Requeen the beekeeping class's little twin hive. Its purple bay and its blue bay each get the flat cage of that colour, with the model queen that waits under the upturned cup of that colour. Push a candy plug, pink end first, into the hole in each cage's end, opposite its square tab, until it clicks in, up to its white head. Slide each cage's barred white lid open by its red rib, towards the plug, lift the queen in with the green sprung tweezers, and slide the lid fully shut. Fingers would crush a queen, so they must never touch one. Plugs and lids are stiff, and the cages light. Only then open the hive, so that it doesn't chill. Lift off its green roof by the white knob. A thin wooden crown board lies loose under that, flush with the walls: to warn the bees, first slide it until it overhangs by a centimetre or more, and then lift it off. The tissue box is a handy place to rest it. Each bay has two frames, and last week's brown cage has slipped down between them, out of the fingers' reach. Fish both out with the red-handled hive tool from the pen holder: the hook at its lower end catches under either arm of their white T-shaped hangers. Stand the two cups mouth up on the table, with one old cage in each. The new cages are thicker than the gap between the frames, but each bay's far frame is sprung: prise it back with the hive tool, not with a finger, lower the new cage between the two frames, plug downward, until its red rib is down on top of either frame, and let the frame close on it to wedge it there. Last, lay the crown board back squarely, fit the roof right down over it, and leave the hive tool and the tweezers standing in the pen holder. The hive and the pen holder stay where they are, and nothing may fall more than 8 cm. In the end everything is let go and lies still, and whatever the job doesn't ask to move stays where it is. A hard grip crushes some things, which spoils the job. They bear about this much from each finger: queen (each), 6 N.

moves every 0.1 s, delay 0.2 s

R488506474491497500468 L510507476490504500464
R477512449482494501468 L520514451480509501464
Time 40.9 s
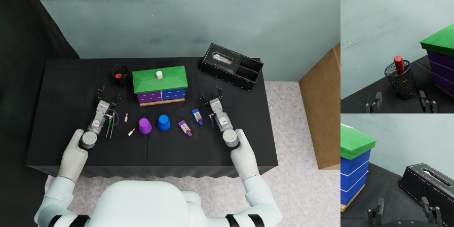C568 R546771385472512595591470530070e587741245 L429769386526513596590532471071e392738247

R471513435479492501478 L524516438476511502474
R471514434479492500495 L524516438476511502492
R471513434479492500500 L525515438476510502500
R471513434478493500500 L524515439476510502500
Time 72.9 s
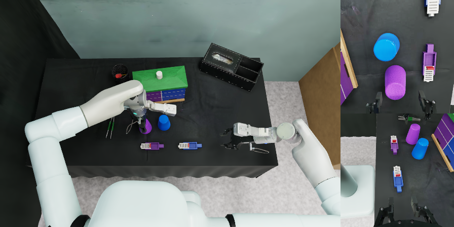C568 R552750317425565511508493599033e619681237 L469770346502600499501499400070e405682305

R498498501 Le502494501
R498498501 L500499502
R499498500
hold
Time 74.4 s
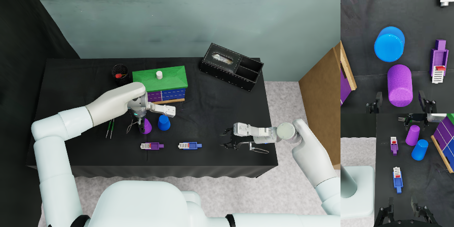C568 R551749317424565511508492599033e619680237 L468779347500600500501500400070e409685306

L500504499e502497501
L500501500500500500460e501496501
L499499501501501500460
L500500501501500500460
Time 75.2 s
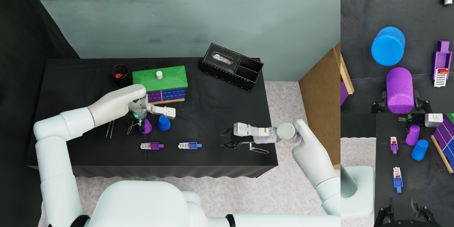C568 R551749317424565511508492599033e619680237 L468781347500600500501500400049e409686306

hold
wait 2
R481500499500500510500 L500490500
R462499498500501521500 L500480500
R454502494499501525500 L501468500500500497490
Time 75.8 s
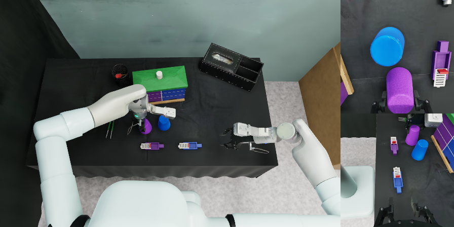C568 R549748318421561512508492599033e619683237 L468780347500600500501500400049e408684306

R454502494498500524500 L503461499500500494490
R454502494498499524500 L506462495501500483490
R453501496499500525500 L510467489501500473490
R452501496499500524500 L507475486500499470490
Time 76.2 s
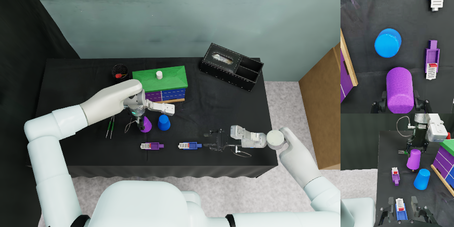C568 R530748316405530511511495599033e617695241 L471767345511599500500500400049e401681302

R450501496499499523500 L507479485500500470490
R455501499499499515500 L507483485500499470490
R462501502499500506500 L506485485500499470490
R473500503 L506488485500499470490
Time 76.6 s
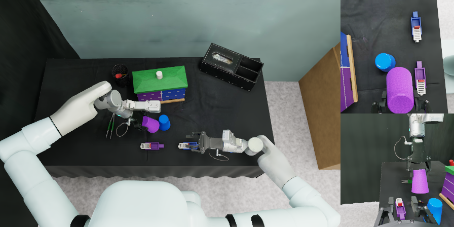C568 R511748315401501511511499599033e612711244 L475757340552585500500500400049e383687289

R479499501 L506489485500499471490
R489500500 L506492484499499471490
R496499499 L507493484499499471490
L505497486499499471490
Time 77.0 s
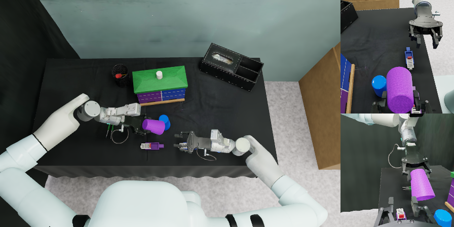C568 R503748316401500511511499599033e609717246 L479750334584555500500501400049e374694277

L505498486499499471490
L504502486499500475490
L506504487499500479490
L505504491499500485490
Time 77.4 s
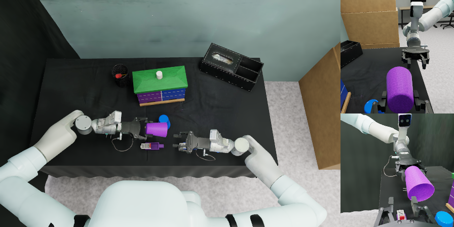C568 R503747316401500511511499599033e609718246 L481748328599517501501501400049e373702271

L504504493499500489490
L502501497500500494490
L501501499
hold
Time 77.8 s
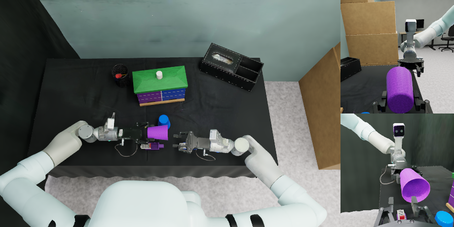C568 R503748316401500511511499599033e609718246 L483749326600501501501499400049e376708271

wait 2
R492500501
R485500502
R480499501
R479499501500499501500
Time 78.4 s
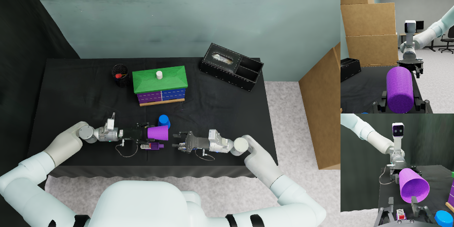C568 R501748316401501511511499599033e608719247 L483748326600500501501500400049e376709271

R479499501
R480498501
R488499500
R495499499
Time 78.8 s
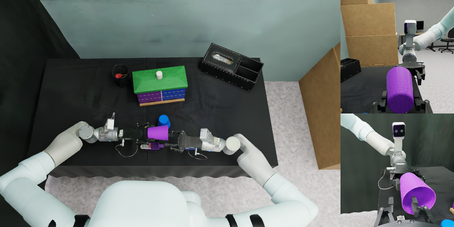C568 R493748317401501511511500599033e605723249 L483748326600500501501500400049e376709271

R499500500500499501466
R499500500499499501466
R499500501499500500478
hold
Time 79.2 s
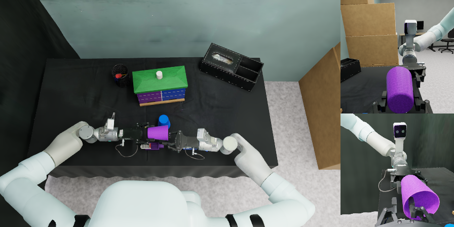C568 R492748317401500510510500599004e604724250 L483748326600500501501500400049e376709271

hold
hold
hold
L500500500500500500523
L500500500500500500523
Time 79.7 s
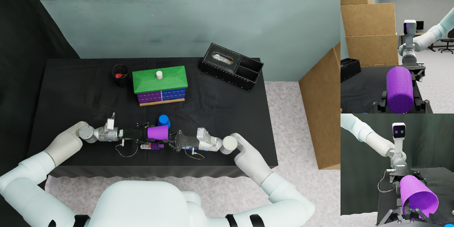C568 R492748317401500510510500599004e604724250 L483748326600500501501500400049e376709271

L500500500500500500520
L500501500500500500505
hold
hold
